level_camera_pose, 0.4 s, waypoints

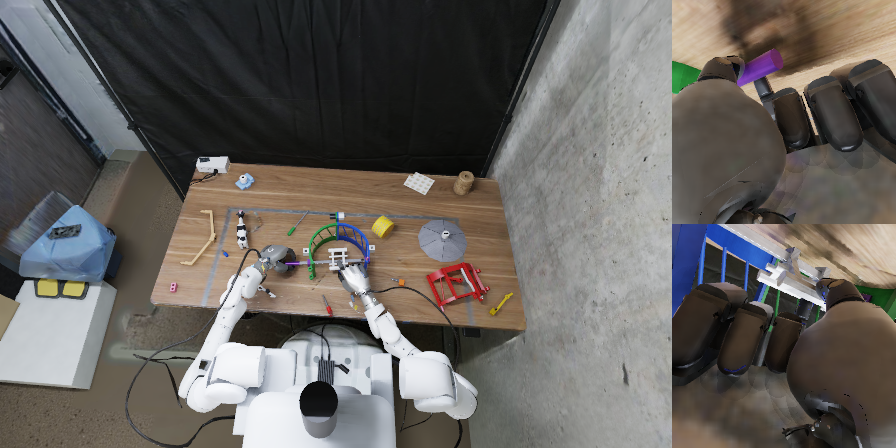R 23 1327 590, -21 71 67, 5 69 -72, 11, tips -67 -153 227, -66 -171 228, -31 -138 134, -12 -143 127, 7 -146 125. L -162 1352 621, 39 92 2, -4 -1 100, 14, tips -49 158 217, -49 182 219, -18 147 127, 0 153 117, 17 159 112. Camera 1378, 1 86 51, 100 -1 0
R506832397479571567505569428011t500500500i500500500m500500500r500500500l500500500 L460838405539592502496499600014t500500500i500500500m500500500r500500500l500500500

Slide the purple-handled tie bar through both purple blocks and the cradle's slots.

R506832398478571567505569428000 L462838406539592502496499600000
